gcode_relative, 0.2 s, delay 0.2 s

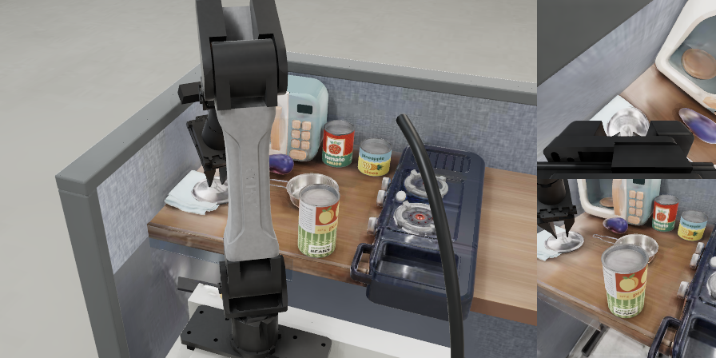R 318 197 34, 36 41 -84, 71 -70 -4, 22. Camera -505 -198 629, 79 28 -55, 33 -94 0

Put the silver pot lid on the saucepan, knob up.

G91 G1 X0.0 Y0.0 Z0.0 A0.2 B0.0 C-0.2 S22.1
